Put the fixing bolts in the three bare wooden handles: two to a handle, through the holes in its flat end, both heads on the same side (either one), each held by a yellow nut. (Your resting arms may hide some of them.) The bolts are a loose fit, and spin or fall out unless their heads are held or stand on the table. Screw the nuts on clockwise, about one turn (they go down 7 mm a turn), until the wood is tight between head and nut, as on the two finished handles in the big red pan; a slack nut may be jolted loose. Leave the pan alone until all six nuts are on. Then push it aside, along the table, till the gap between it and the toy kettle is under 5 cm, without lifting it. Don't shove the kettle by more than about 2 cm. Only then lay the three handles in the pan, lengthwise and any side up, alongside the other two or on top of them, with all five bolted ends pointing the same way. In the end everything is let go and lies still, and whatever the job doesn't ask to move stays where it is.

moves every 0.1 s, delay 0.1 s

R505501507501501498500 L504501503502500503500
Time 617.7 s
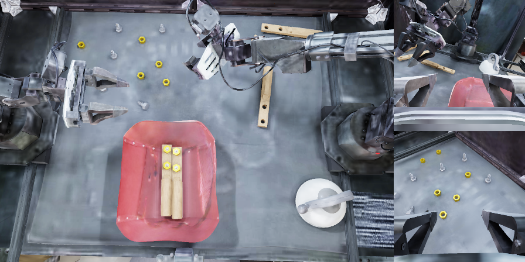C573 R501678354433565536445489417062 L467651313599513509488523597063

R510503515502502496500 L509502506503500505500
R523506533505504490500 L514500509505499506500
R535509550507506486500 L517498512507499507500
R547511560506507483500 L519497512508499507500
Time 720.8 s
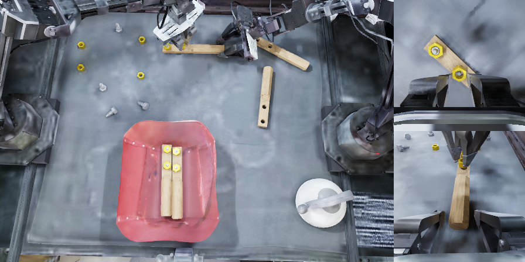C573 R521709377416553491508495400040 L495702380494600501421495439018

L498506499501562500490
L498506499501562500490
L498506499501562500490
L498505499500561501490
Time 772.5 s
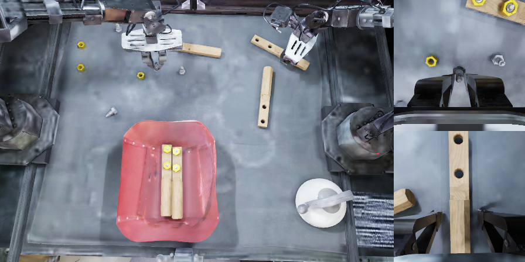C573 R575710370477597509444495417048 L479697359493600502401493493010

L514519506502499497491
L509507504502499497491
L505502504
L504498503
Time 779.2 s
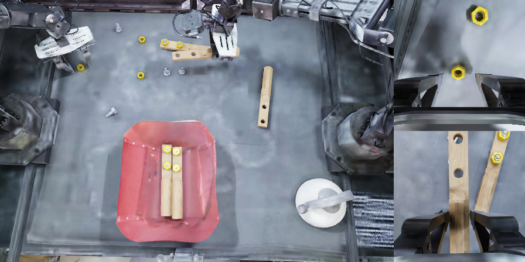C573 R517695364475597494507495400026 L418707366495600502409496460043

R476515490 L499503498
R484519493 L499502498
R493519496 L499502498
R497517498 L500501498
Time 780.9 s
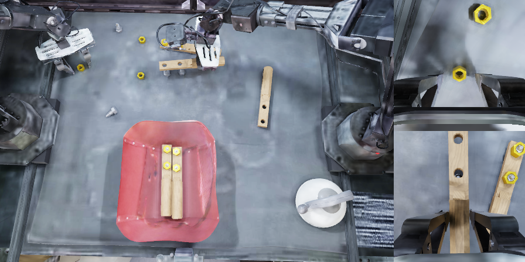C573 R508702361476597493506495400026 L418709366494600502409496460037

R502501500 L500500500500500500471
L500500500500500500483
L500500500500500500483
L500500499500500500483
L500492500
L500483500
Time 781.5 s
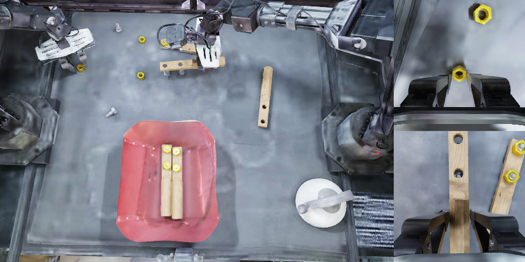C573 R509702361476597493506494400026 L418709365494600501409495460018

L512467502
L526454506502498499490
L550464507502497499490
L567480507502495499490
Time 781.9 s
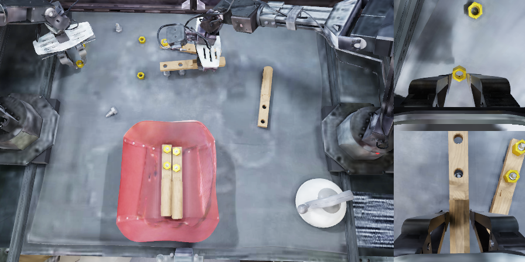C573 R509702361476597493506494400026 L422699365493600500410494457018

L578492505502495499490
L581495505501495498490
L577496505501495498490
L574496506501495498490
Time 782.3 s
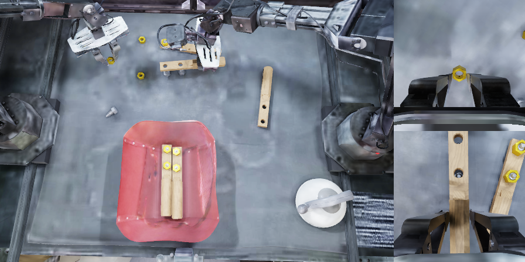C573 R509702361476597493506494400026 L447697365493600500413494451018

L556495505501496499490
L541495504
L522494504
L513493505
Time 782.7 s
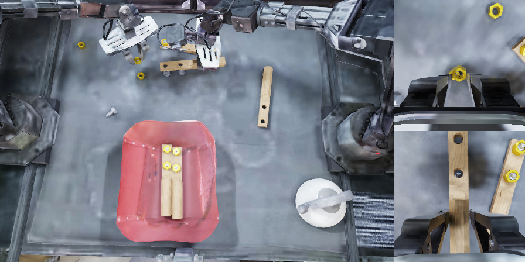C573 R509702361476597493506494400026 L464697365492600499415493448018

L507493504
L506493503
L506493503
L506494503
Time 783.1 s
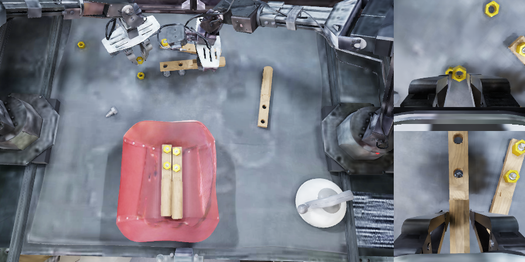C573 R509702361476597493506494400026 L465697365492600499415493447018

L504494503
L503496502
L501497501
L501498500
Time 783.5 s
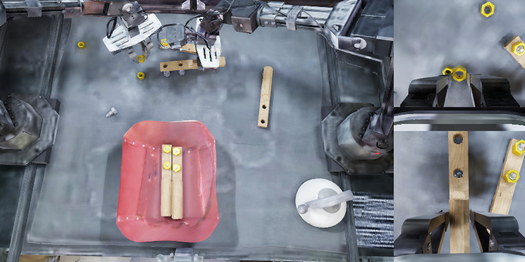C573 R509702361476597493506494400026 L466696366494600500415495447018

hold
L501498501
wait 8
R500500500
hold
hold
hold
hold
hold
hold
hold
R500502501
R501504500
R501506499499500499490
R501509499
R503511498499500498490
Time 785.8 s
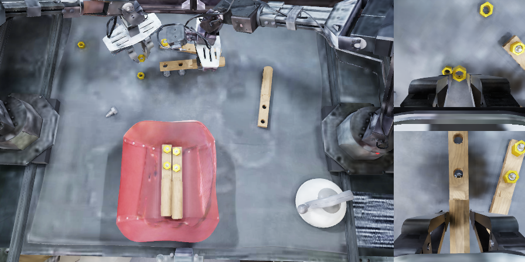C573 R508702361476597493506495400026 L466696366494600500415495447018

R502513498499500498490
R503515498498500497490
R504516498498500496490
R504514498498500497490
R502510499
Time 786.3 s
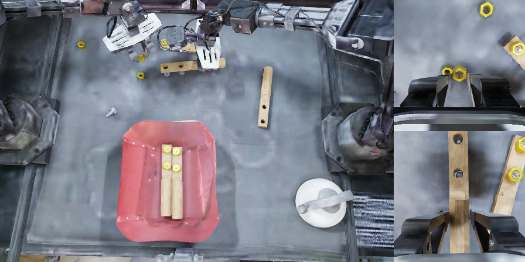C573 R509704360478597492506494400026 L466696366494600500415495447018

R502509499
R502509499
R502509499
R501506499
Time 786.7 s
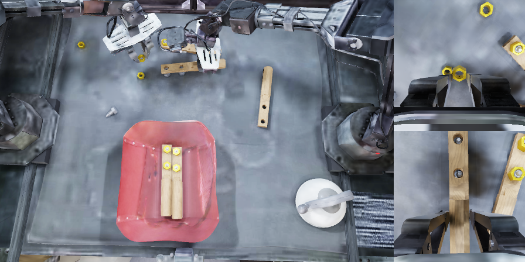C573 R509705360478597492506493400026 L466696366494600500415495447018

R501505499
R501503500
hold
hold
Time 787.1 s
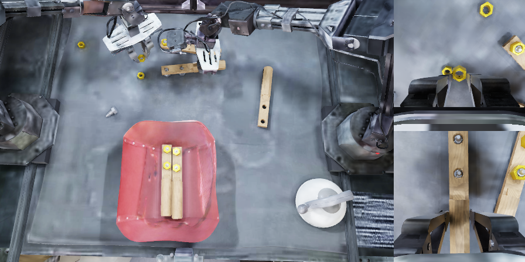C573 R509706360479597491506493400026 L466696366494600500415495447018

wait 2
R501504500
R501507500500500501490
R500509500500501502490
R500510501500501503490
R500506502
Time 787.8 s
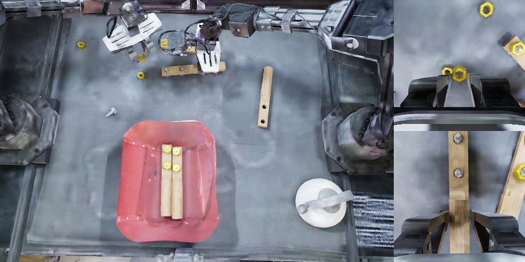C573 R509708360477597491506493400026 L466696366494600500415495447018

R501503501
R501501501500500500521
R501501500500500500521
R501500500500500500517
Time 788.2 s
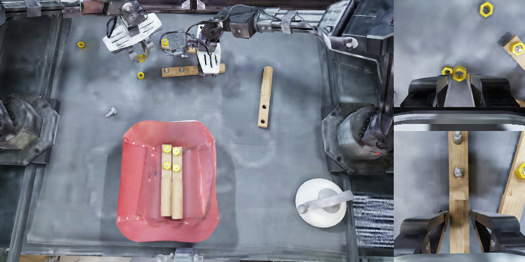C573 R509710360476597492506493400035 L466696366494600500415495447018

R501500500
hold
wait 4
R503499501499500506500 L507496498
R507499501499500513500 L513494497
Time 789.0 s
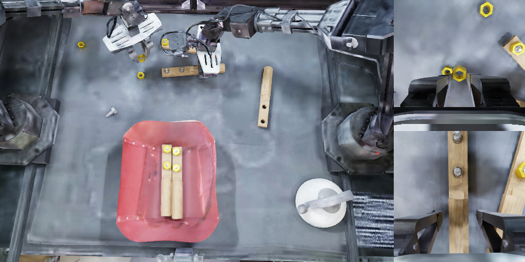C573 R510710360476597491507492401045 L466695366494600500415495447018

R511495503499501522500 L529492493
R513491505499503528500 L541494490
R515491506498504530500 L532506491
R515492505496506530500 L518517494
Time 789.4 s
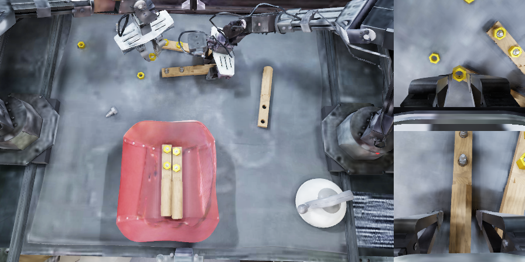C573 R514711360453587489513494401045 L476692363495600501415496447018

R516493504495506530500 L506516499
R515492504495506531500 L502511501
R513491504494506527500 L501506500
R512495503494505523500 L500505500
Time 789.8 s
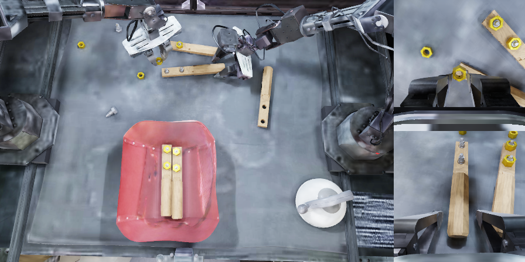C573 R519709361426566489513498401045 L479694362495600500415496448018

R506499499495503513494 L500505500
R503501497496502506494 L500504500
R500502496497501502500 L500502500
R500503495
